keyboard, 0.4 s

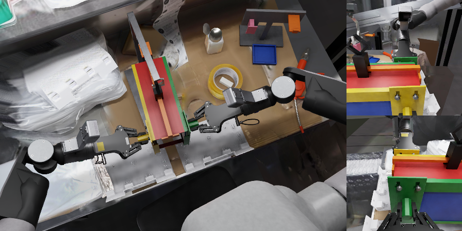R 57 921 235, -90 35 -28, -28 4 96, 17. L -85 923 195, 91 33 24, 27 -5 -96, 17. Camera 1077, 0 96 27, 100 0 0

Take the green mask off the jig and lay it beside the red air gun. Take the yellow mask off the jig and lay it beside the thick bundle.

R> d7 r1 w2 x17 L> a8 s1 x17
